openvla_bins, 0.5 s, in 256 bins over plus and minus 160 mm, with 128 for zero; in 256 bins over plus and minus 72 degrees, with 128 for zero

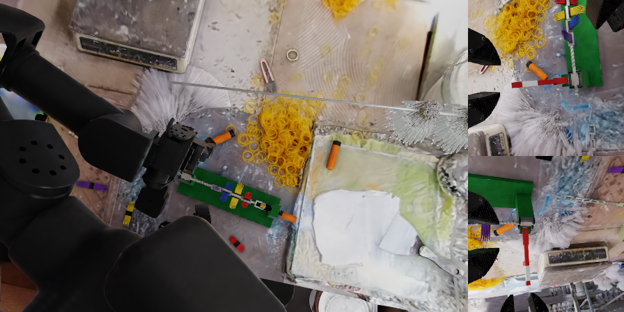R -76 129 1046, -11 -76 64, 20 -64 -74, 30. L -78 -38 1010, 15 -18 97, -88 -47 5, 36. Camera 1229, 0 -16 -99

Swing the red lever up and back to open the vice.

127 107 173 133 130 128 72 155 109 208 118 126 173 96
